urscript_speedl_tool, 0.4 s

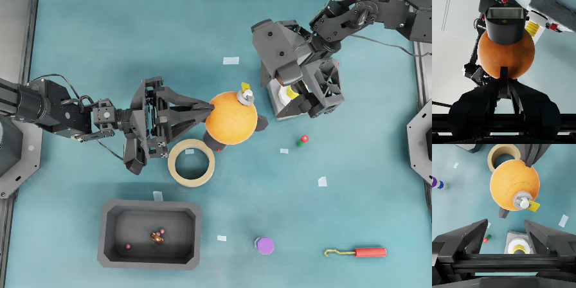R 108 593 204, -41 86 -30, -42 11 90, 56. L -16 627 189, 99 3 12, -12 43 89, 10. Camera 781, 2 98 20, 100 -2 0

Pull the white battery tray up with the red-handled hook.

speedl(in_tool([-0.033, -0.079, 0.022, 0.10, -0.08, -0.68]), a=5) # right
rq_move(43) # right
speedl(in_tool([-0.021, -0.026, -0.021, -0.07, 0.01, -0.68]), a=5) # left
rq_move(255) # left
